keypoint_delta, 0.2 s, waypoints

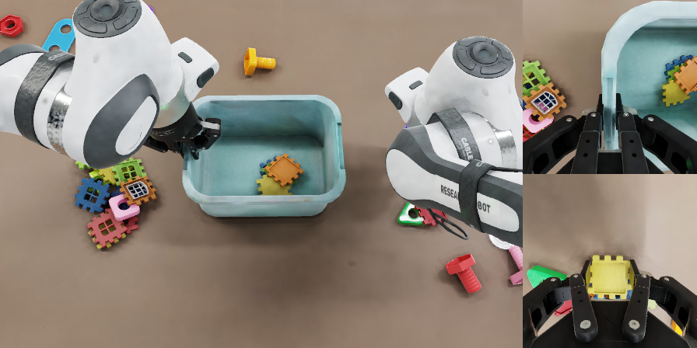R 264 844 356, 0 100 0, 20 0 98, 50. L -110 755 346, 12 99 1, 99 -12 1, 14. Camera 856, 1 93 38, 100 -1 0

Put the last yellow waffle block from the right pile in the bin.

R521434497487498513481500484 L500500500486502500514498500
